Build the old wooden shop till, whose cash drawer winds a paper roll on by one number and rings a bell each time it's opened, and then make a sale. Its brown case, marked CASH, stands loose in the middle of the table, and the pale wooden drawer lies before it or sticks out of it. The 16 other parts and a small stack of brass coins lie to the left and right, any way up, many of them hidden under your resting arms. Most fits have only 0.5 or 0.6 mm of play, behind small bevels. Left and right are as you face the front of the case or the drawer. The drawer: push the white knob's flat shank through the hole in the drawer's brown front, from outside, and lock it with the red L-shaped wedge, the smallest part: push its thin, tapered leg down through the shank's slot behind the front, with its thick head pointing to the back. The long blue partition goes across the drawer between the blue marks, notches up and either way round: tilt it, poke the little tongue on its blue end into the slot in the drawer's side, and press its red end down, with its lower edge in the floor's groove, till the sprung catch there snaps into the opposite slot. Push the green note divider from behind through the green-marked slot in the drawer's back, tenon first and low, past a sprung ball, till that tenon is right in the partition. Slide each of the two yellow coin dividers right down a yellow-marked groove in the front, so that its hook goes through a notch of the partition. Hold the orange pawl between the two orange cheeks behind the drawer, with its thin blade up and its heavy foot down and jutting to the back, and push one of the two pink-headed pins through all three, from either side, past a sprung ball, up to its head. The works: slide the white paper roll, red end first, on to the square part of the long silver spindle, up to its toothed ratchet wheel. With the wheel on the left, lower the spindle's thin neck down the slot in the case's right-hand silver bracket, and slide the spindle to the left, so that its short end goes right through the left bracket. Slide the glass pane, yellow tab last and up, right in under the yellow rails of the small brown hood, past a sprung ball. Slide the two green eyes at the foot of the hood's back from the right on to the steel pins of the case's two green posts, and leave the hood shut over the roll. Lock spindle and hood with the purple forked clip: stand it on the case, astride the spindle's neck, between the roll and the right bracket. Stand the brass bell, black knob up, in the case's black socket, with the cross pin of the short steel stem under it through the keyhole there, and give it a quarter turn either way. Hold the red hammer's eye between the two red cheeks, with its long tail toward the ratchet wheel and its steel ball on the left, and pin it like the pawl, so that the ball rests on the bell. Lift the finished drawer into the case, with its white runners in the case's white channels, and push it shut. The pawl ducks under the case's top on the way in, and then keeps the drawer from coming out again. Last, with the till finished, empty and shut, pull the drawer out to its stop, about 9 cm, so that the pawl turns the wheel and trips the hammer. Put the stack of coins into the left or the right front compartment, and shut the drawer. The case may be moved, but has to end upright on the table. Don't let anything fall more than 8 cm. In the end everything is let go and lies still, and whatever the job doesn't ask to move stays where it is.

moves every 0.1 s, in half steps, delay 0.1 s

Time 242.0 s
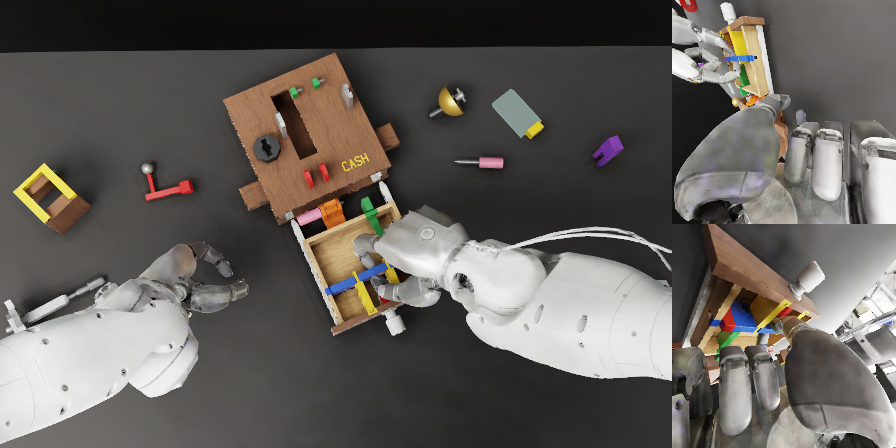C576 R512745293461592491536506407008e592648253 L467745289562578501435551556020e409638236

hold
R499500504
R498500506
R496500505
R496502505
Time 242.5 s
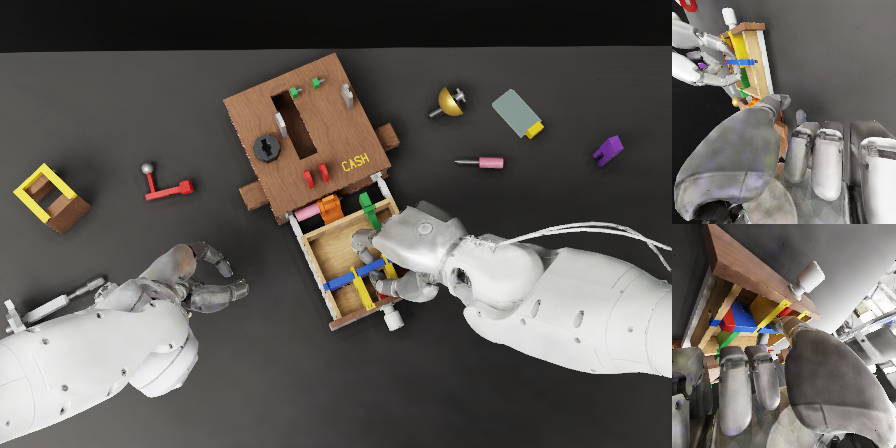C576 R511745295461592491536506407008e591648254 L467745289562578501435551556020e409638236

R496502505
R496500505
R499500504
R499500504
R496500505
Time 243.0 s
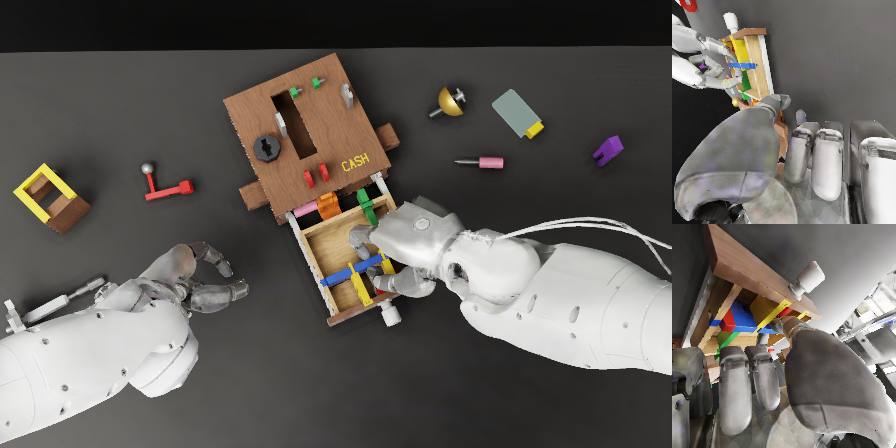C576 R510745296461592491536506407008e590649254 L467745289562578501435551556020e409638236

R495500507
R497500508
R498500506
R499500504
R499502504
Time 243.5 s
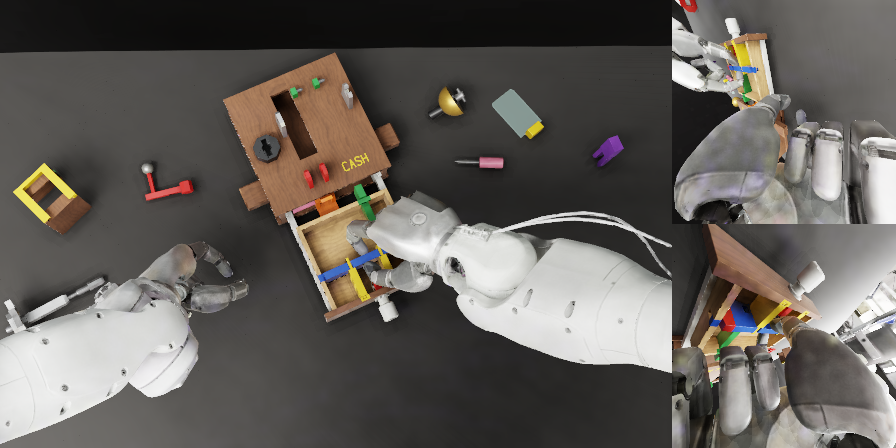C576 R509745298461592491536506407008e589649254 L467745289562578501435551556020e409638236

R498502506
R497500508
R497500508
R498500506
R499500504
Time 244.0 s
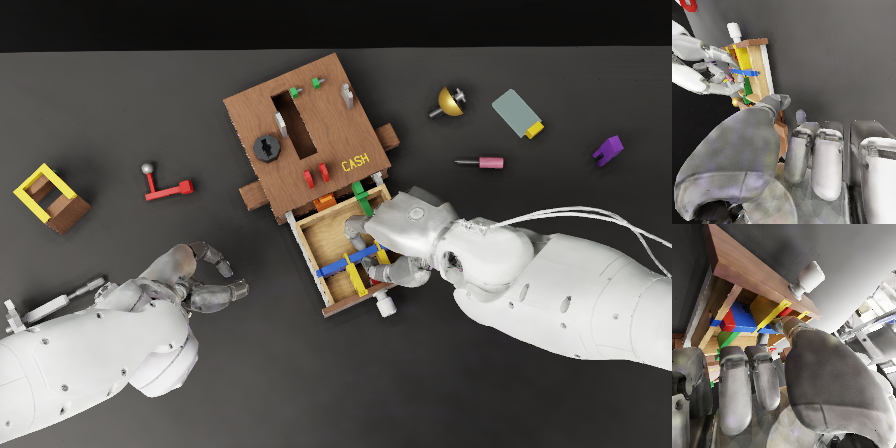C576 R509745299461592491536506407008e588649255 L467745289562578501435551556020e409638236

R498500506
R498500506
R498502506
R497502508
R495500507
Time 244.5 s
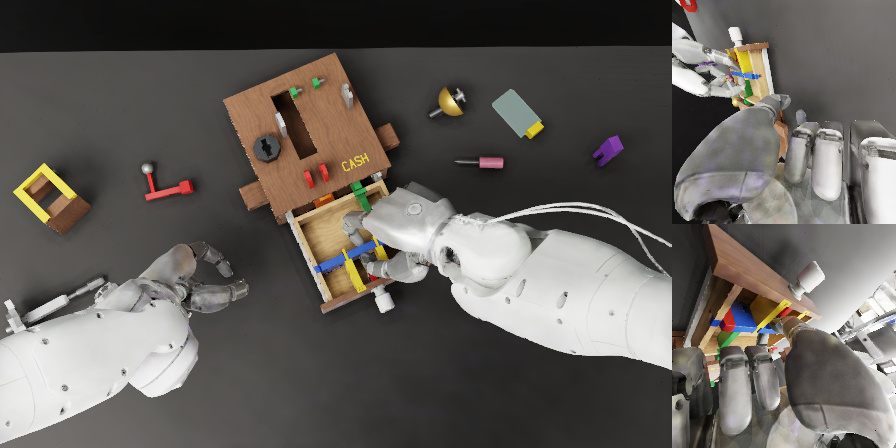C576 R508745301461591491536506407008e587650255 L467745289562578501435551556020e409638236

R497500503
R499500504
R498500506
R498500506
R498500506
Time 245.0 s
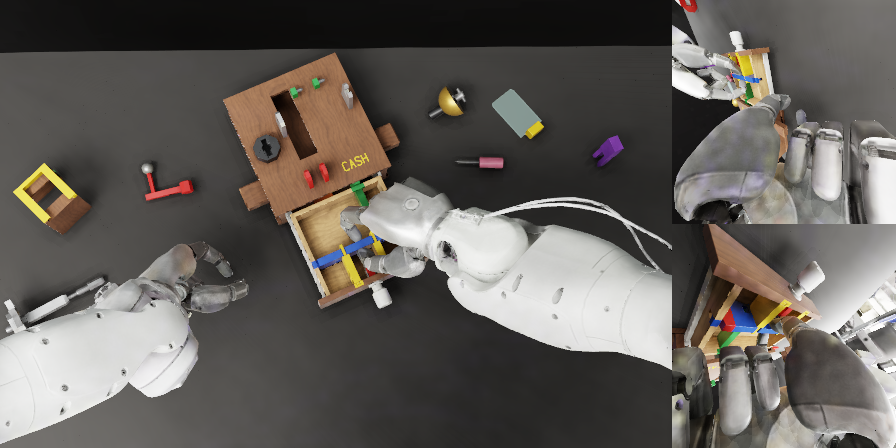C576 R507745302461592491536506407008e586650255 L467745289562578501435551556020e409638236

R497502508
R498502506
R499500504
R498500506
R498500506
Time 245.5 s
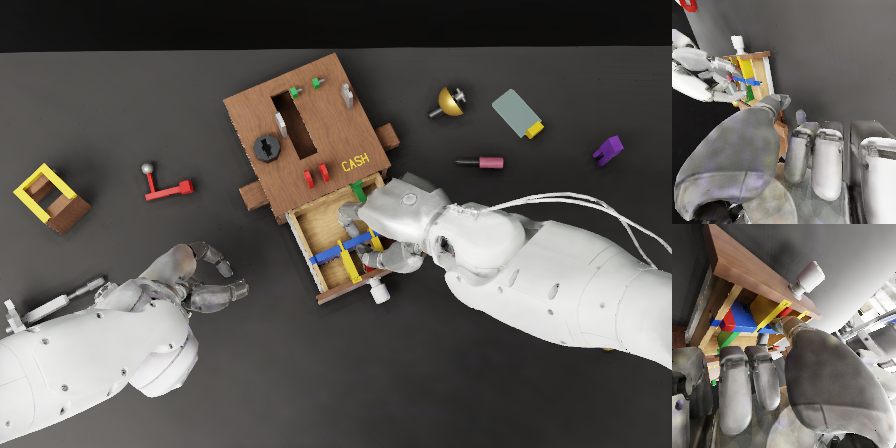C576 R507745304461592491536506407008e585650256 L467745289562578501435551556020e409638236

R498500506
R497500508
R499502504
R499502504
R498500506
